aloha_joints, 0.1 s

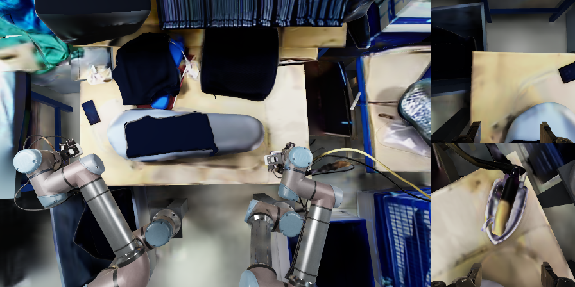R joints 70 -121 124 -93 -90 -82, 305 -276 243, 1 1 -100, -88 47 -1, 69. L joints 115 -96 92 -86 -90 118, 347 611 353, 1 0 -100, 100 -4 1, 70. Camera 297 28 1543, 7 -1 -100, -6 -100 0
[2.004, -1.684, 1.613, -1.509, -1.566, 2.055, 0.80, 1.219, -2.104, 2.163, -1.630, -1.574, -1.424, 0.79]

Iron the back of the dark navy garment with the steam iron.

[2.004, -1.684, 1.613, -1.509, -1.566, 2.055, 0.80, 0.922, -2.172, 2.366, -1.758, -1.578, -1.447, 0.80]
